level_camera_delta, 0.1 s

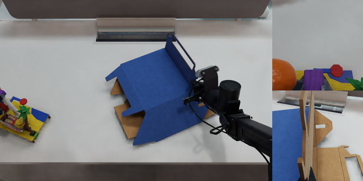R 199 749 504, -40 39 83, 91 7 40, 2. L -441 685 417, 32 58 75, 92 -2 -38, 22. Camera 867, -1 85 53, 100 1 0

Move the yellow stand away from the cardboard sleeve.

R500500500500500500498 L497502500499500502520
